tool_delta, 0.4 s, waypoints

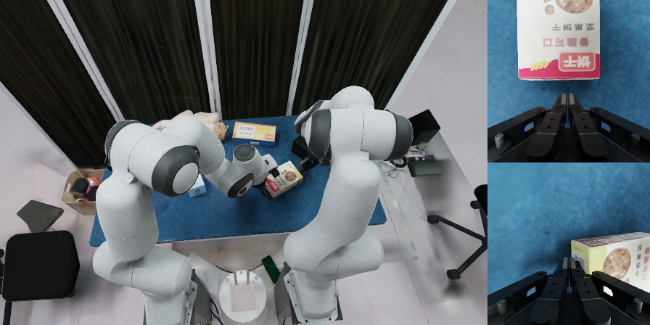R 248 1069 643, -35 91 -21, -81 -41 -43, 1. L 67 1057 553, 22 97 11, 49 -1 -87, 1. Camera 1105, -1 84 54, 100 1 0

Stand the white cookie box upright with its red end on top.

R497505501500499497499 L516499506501502499499
